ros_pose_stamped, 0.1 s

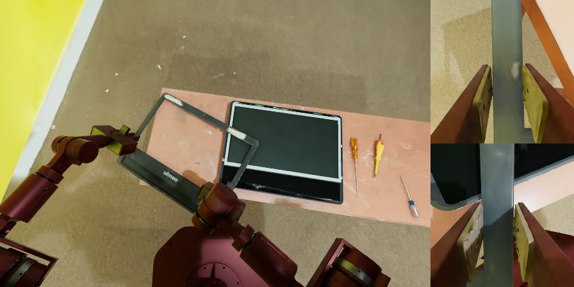R 425 -52 59, 25 -26 -93, -53 -85 9, 20. L 651 323 20, 36 -32 -88, -52 -85 9, 20. Base. Head 0 74. Camera 397 -1 817, 27 -1 -96, -1 -100 1
right_pose: {position: {x: 0.4247, y: -0.0521, z: 0.0592}, orientation: {x: 0.947, y: -0.261, z: 0.160, w: 0.094}}
right_gripper: {position: 0.0200}
left_pose: {position: {x: 0.6513, y: 0.3228, z: 0.0196}, orientation: {x: 0.934, y: -0.255, z: 0.224, w: 0.108}}
left_gripper: {position: 0.0200}
base: {forward: 0.0000, left: 0.0000, turn_left: 0.000}
head: {pan: -0.001, tilt: 1.298}

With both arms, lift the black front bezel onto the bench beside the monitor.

right_pose: {position: {x: 0.4240, y: -0.0511, z: 0.0583}, orientation: {x: 0.947, y: -0.263, z: 0.161, w: 0.094}}
right_gripper: {position: 0.0000}
left_pose: {position: {x: 0.6504, y: 0.3230, z: 0.0178}, orientation: {x: 0.932, y: -0.259, z: 0.228, w: 0.107}}
left_gripper: {position: 0.0001}
